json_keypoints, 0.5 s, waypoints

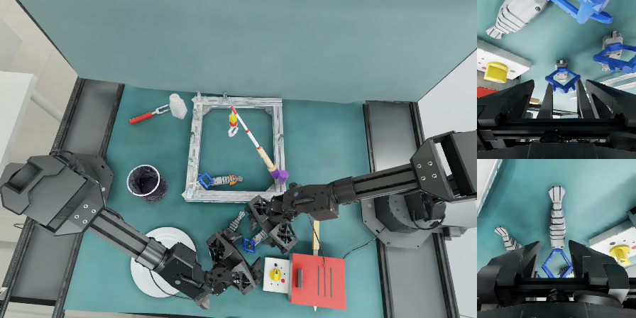R -97 -79 32, -23 23 -94, -72 -69 1, 40. L -141 -45 60, 39 -42 -82, 73 68 0, 71. Camera -175 -21 802, 36 2 -93, 7 -100 1
{"right": {"points": [-69.5, -106.6, 145.0, -75.6, -58.2, 31.4, -119.0, -99.5, 31.9]}, "left": {"points": [-187.7, 5.8, 158.5, -107.9, -13.8, 60.0, -174.4, -75.4, 60.1]}}

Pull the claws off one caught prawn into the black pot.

{"right": {"points": [-74.8, -100.3, 133.3, -81.7, -51.1, 20.0, -124.6, -92.9, 20.4]}, "left": {"points": [-180.5, -1.5, 137.6, -99.5, -19.0, 39.6, -165.5, -81.5, 38.4]}}
